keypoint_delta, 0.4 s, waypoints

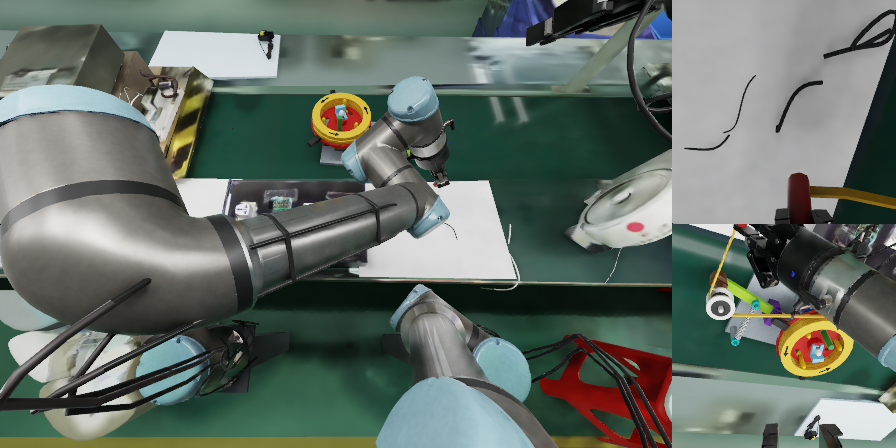R 285 221 372, -40 75 53, -90 -20 -40, 26. L 279 574 372, 50 86 7, -15 1 99, 15. Camera 753, 0 93 38, 100 0 0

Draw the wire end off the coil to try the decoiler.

R500500500496500498504501502 L494498494510496478502497507
